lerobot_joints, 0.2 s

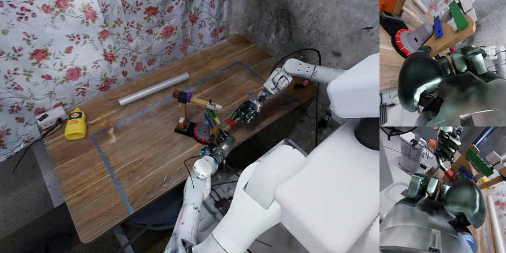R joints -50 -61 -20 -111 106 -65 -9, 368 -71 133, 15 99 0, -3 1 100, 14, tips 44 -144 240, 43 -167 240, 37 -138 147, 59 -137 142, 72 -143 123. L joints 74 63 32 -128 156 1 22, 362 25 98, 93 -28 -24, -29 -96 0, 12, tips -29 159 227, -29 183 227, -9 153 138, 12 156 132, 27 165 118. Camera -57 482 1002, 47 -35 -81, -59 -80 0
{"right_j1.pos": -49.7, "right_j2.pos": -61.3, "right_j3.pos": -20.5, "right_j4.pos": -110.5, "right_j5.pos": 105.6, "right_j6.pos": -65.0, "right_j7.pos": -9.1, "right_grip.pos": 15, "right_thumb_x.pos": 44.1, "right_thumb_y.pos": -144.1, "right_thumb_z.pos": 240.2, "right_index_x.pos": 43.3, "right_index_y.pos": -167.2, "right_index_z.pos": 239.5, "right_middle_x.pos": 36.8, "right_middle_y.pos": -137.6, "right_middle_z.pos": 146.5, "right_ring_x.pos": 59.1, "right_ring_y.pos": -137.0, "right_ring_z.pos": 141.9, "right_little_x.pos": 72.5, "right_little_y.pos": -143.1, "right_little_z.pos": 123.0, "left_j1.pos": 73.8, "left_j2.pos": 63.4, "left_j3.pos": 31.8, "left_j4.pos": -128.4, "left_j5.pos": 155.5, "left_j6.pos": 1.3, "left_j7.pos": 22.3, "left_grip.pos": 13, "left_thumb_x.pos": -29.4, "left_thumb_y.pos": 159.3, "left_thumb_z.pos": 227.5, "left_index_x.pos": -28.7, "left_index_y.pos": 182.5, "left_index_z.pos": 226.5, "left_middle_x.pos": -9.2, "left_middle_y.pos": 153.0, "left_middle_z.pos": 137.5, "left_ring_x.pos": 12.3, "left_ring_y.pos": 155.6, "left_ring_z.pos": 131.7, "left_little_x.pos": 26.6, "left_little_y.pos": 165.2, "left_little_z.pos": 118.3}

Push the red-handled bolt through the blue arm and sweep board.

{"right_j1.pos": -49.7, "right_j2.pos": -61.3, "right_j3.pos": -20.5, "right_j4.pos": -110.5, "right_j5.pos": 105.6, "right_j6.pos": -65.0, "right_j7.pos": -9.1, "right_grip.pos": 0, "right_thumb_x.pos": 44.1, "right_thumb_y.pos": -144.1, "right_thumb_z.pos": 240.2, "right_index_x.pos": 43.3, "right_index_y.pos": -167.1, "right_index_z.pos": 239.5, "right_middle_x.pos": 36.8, "right_middle_y.pos": -137.6, "right_middle_z.pos": 146.5, "right_ring_x.pos": 59.1, "right_ring_y.pos": -137.0, "right_ring_z.pos": 141.9, "right_little_x.pos": 72.5, "right_little_y.pos": -143.1, "right_little_z.pos": 123.0, "left_j1.pos": 73.3, "left_j2.pos": 63.4, "left_j3.pos": 32.4, "left_j4.pos": -128.1, "left_j5.pos": 155.5, "left_j6.pos": 1.2, "left_j7.pos": 22.2, "left_grip.pos": 0, "left_thumb_x.pos": -29.5, "left_thumb_y.pos": 159.1, "left_thumb_z.pos": 227.6, "left_index_x.pos": -28.7, "left_index_y.pos": 182.3, "left_index_z.pos": 226.5, "left_middle_x.pos": -9.2, "left_middle_y.pos": 153.0, "left_middle_z.pos": 137.5, "left_ring_x.pos": 12.3, "left_ring_y.pos": 155.7, "left_ring_z.pos": 131.5, "left_little_x.pos": 26.6, "left_little_y.pos": 165.2, "left_little_z.pos": 118.3}
